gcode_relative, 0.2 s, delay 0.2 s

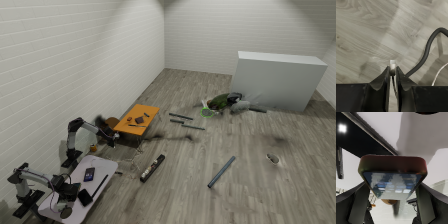R 325 -97 348, -1 17 -99, -92 -39 -6, 72. L 286 513 252, 50 21 -84, 49 -87 7, 9. Camera 1237 -589 1611, -23 79 -56, 96 28 0

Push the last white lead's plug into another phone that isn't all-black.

T1 G91 G1 X18.4 Y13.8 Z-9.5 A-0.5 B0.5 C-1.3 S55.4
T2 G91 G1 X2.2 Y-14.2 Z10.7 A-0.9 B0.4 C-4.2 S0.0
